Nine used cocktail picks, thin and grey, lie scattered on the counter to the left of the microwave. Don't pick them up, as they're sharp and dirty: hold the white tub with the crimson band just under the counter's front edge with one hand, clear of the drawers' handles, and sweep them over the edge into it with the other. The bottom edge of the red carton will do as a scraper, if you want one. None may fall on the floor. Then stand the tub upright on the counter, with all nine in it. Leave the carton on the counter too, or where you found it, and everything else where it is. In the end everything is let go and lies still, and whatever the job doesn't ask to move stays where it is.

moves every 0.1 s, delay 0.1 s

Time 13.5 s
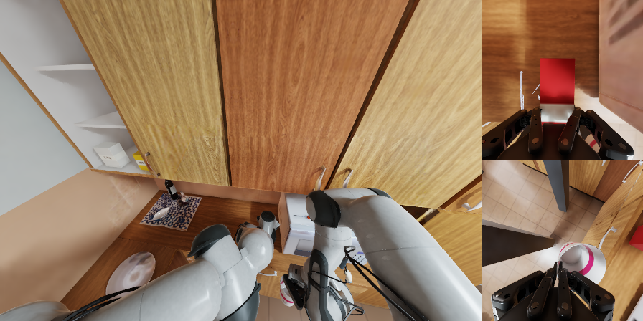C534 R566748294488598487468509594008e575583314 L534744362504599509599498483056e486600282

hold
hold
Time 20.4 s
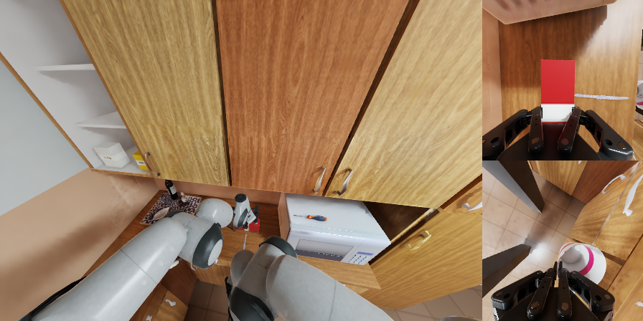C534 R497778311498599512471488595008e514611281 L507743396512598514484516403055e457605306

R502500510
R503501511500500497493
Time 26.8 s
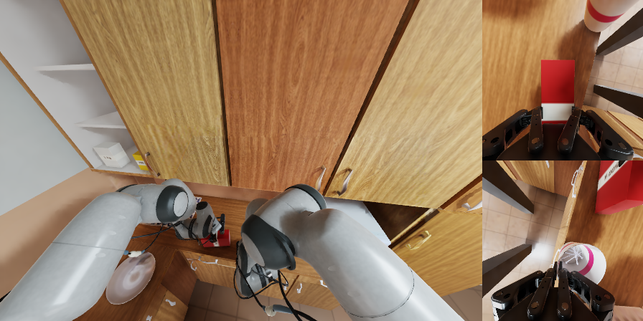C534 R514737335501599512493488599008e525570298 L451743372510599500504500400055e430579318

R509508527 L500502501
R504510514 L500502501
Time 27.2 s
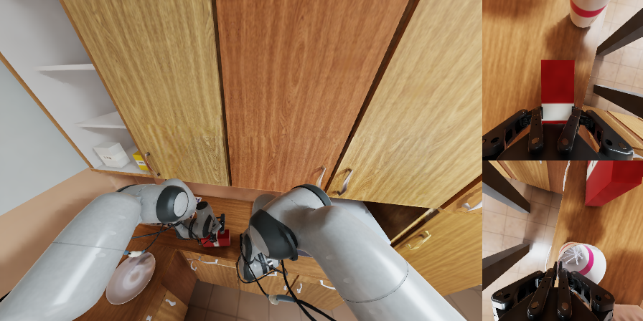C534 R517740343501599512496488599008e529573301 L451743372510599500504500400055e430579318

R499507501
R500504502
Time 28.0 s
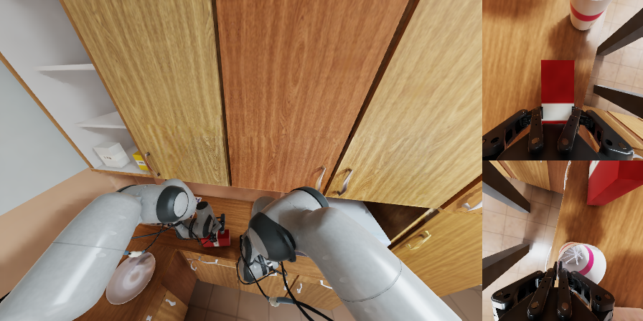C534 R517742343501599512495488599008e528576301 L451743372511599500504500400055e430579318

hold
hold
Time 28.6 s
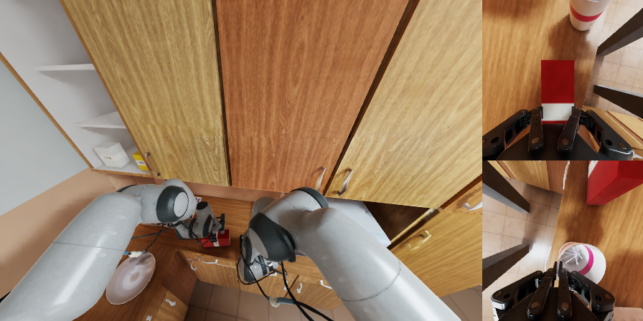C534 R517742344501599512496488599013e528576301 L451743372511599501504500400059e430579318

R500500500500500500512 L500500498499500500522
L501499499500500500513
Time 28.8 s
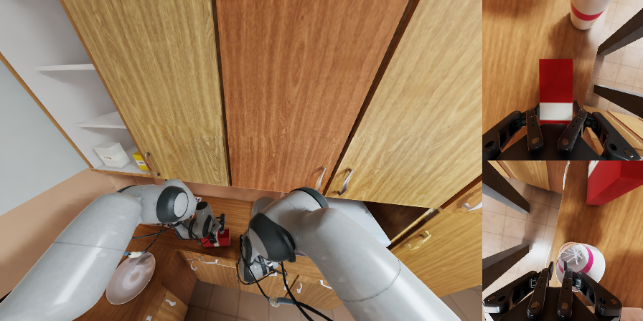C534 R517742344501599512496488599029e528576301 L451744372511599501504500400077e430580318

hold
hold
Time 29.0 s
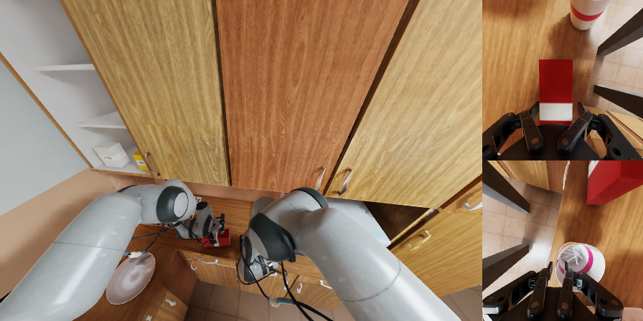C534 R517742344501599512496488599031e528576301 L451743372511599501504500400086e430580318

hold
hold
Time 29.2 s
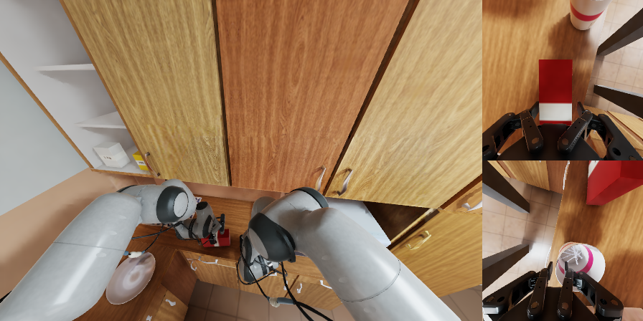C534 R517742344501599512496488599031e528576301 L451743372511599501504500400086e430579318

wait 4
R500492499 L500492500
R500484498 L500485500
R502471495 L499472498
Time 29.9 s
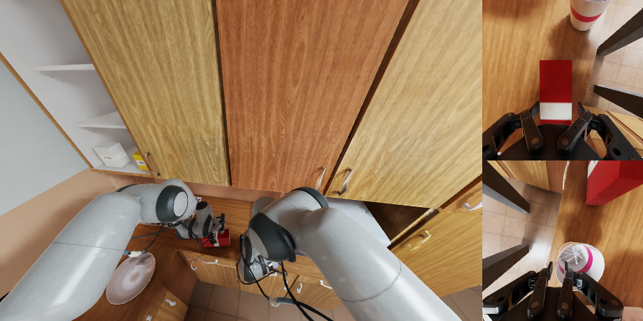C534 R517741344501599512496488599031e528574301 L451742372511599501504501400086e430577318

R504464492 L499465497
R511463490 L497463493
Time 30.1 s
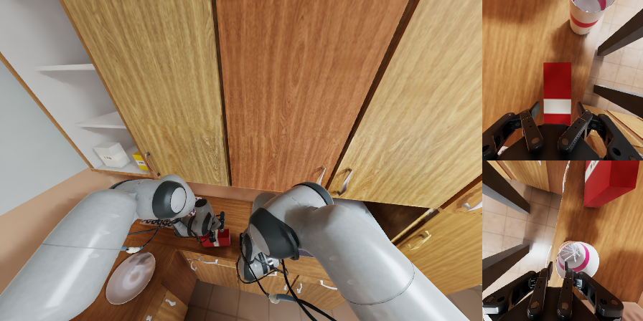C534 R517734343501599512496488599031e529569300 L451735372510599501504501400086e430572318

R515466489 L495466490
R521470488 L490471483
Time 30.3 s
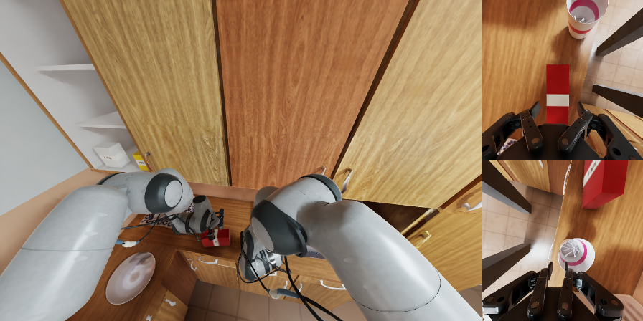C534 R520727341501599512496488599031e530561299 L450727371510599501504500400086e429564316

R522470487 L488473479
R519474488 L488477480
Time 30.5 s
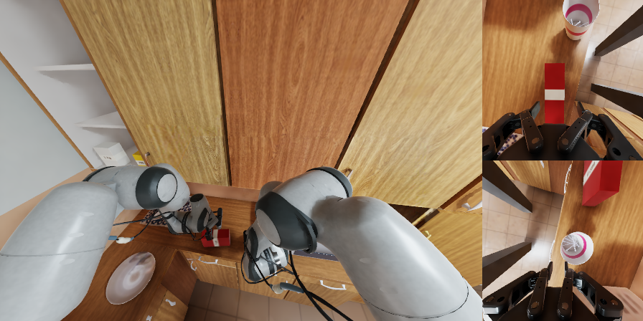C534 R524721339501599512497488599031e533555299 L448721368510599501504500400086e428557315

R516478490 L491481483
R511485493 L495487489
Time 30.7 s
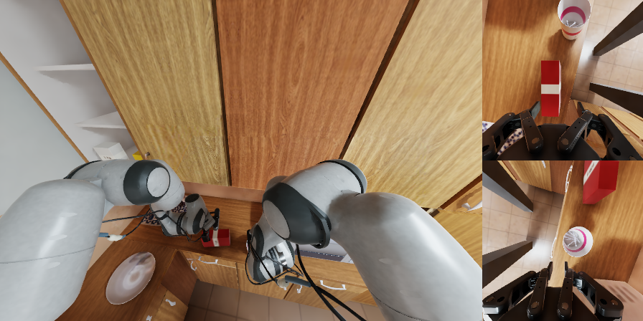C534 R528716337501599512497488599031e536550298 L445717363510599501504500400086e426552313

R508488494 L496490491
R503493496 L498495496
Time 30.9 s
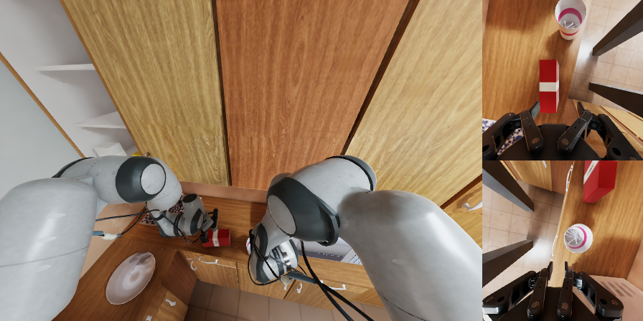C534 R530713336501599512497488599031e537547297 L444714361510599501504500400086e425549312

R500497498
hold
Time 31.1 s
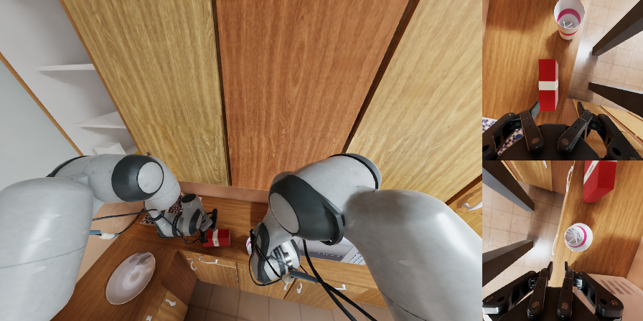C534 R531712335501599512496488599031e538545297 L444713360510599501504500400086e424547311

hold
hold
hold
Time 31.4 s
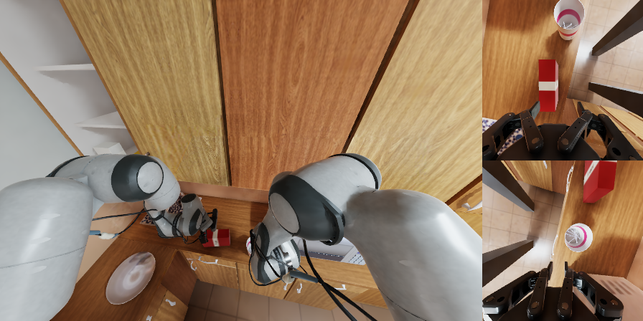C534 R531712335501599512496488599031e538545297 L444713360510599501504500400086e424548311

hold
hold
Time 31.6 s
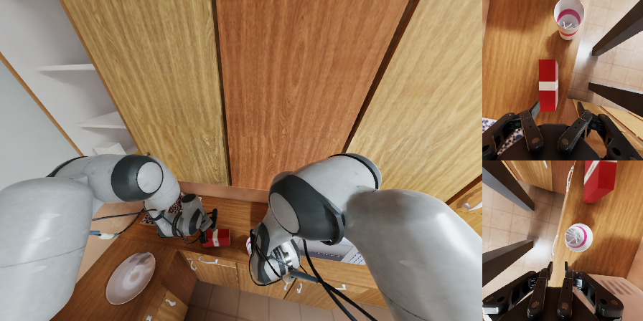C534 R531712335501599512496488599031e538545297 L444713360511599501504500400086e424548311

hold
hold
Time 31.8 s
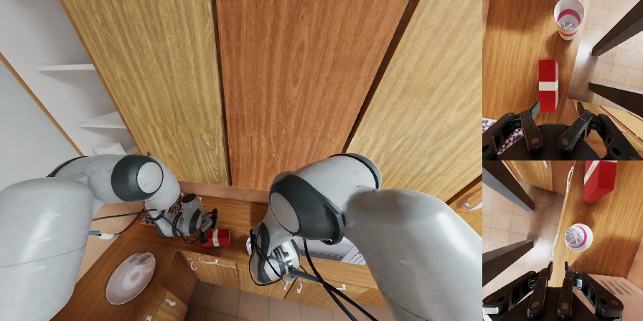C534 R531712335501599512496488599031e538545297 L444713360511599501504500400086e424548311

hold
hold
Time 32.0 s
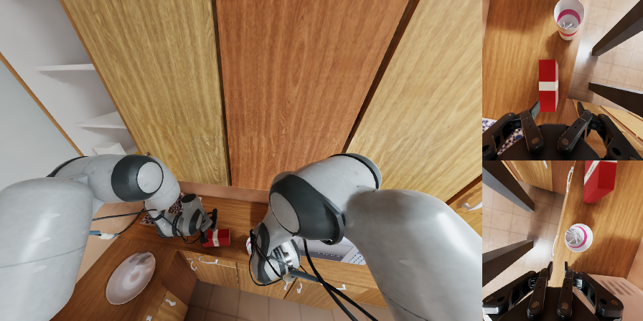C534 R531712335501599512496488599031e538545297 L444713360511599501504500400086e424548311

hold
hold
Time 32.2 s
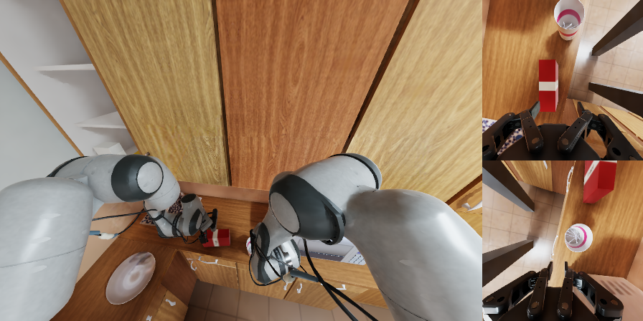C534 R531712335501599512496488599031e538545297 L444713360511599501504500400086e424548311

hold
hold
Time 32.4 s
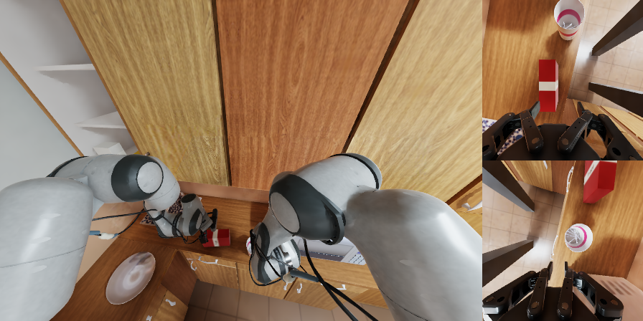C534 R531712335501599512496488599031e538545297 L444713360511599501504500400086e424548311

hold
hold
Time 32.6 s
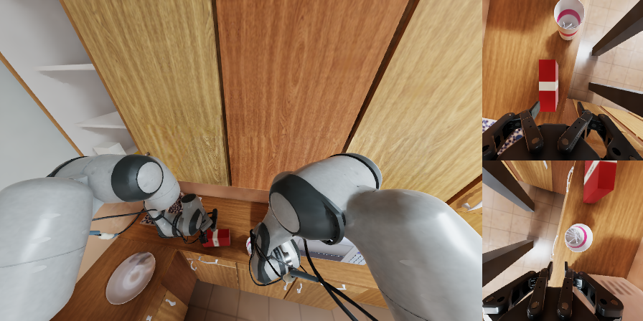C534 R531712335501599512496488599031e538545297 L444713360511599501504500400086e424548311

hold
hold
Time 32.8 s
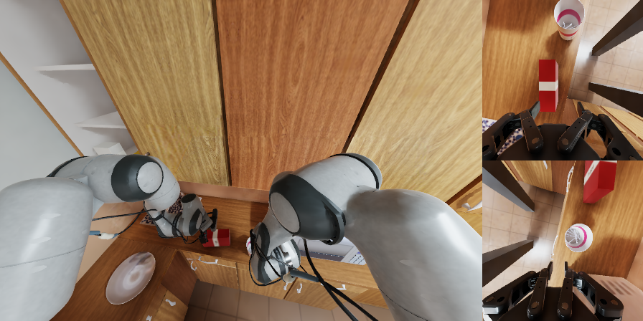C534 R531712335501599512496488599031e538545297 L444713360511599501504500400086e424548311

done
